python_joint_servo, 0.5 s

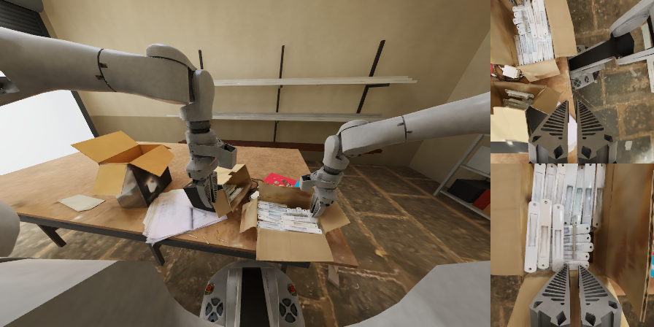R joints 39 -60 -138 -120 38 -50 44, 217 -283 81, 10 0 -99, 99 -10 10, 21. L joints -38 55 106 -137 -31 62 -78, 113 144 245, 0 0 -100, -96 29 0, 18. Base. Camera -242 24 566, 89 1 -45, 1 -100 0
right.servo_j([0.675, -1.046, -2.413, -2.093, 0.669, -0.880, 0.767])
right.gripper.move(0.021)
left.servo_j([-0.669, 0.952, 1.842, -2.397, -0.543, 1.078, -1.368])
left.gripper.move(0.018)
base.move(0.000, 0.000, 0.000)

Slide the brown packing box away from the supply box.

right.servo_j([0.714, -1.091, -2.467, -2.091, 0.612, -0.841, 0.802])
right.gripper.move(0.022)
base.move(0.000, 0.000, -0.001)
